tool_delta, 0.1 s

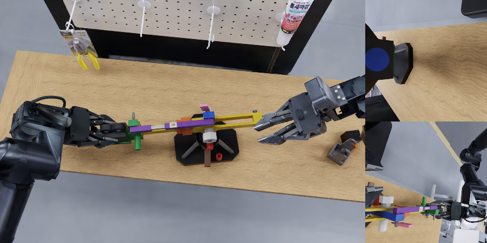R 175 747 262, -81 55 -19, -23 1 97, 23. L -182 879 309, 74 67 7, -7 -2 100, 38. Camera 1164, 0 93 36, 100 0 0

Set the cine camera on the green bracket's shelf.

R500500500500500500501 L500501500500500500462
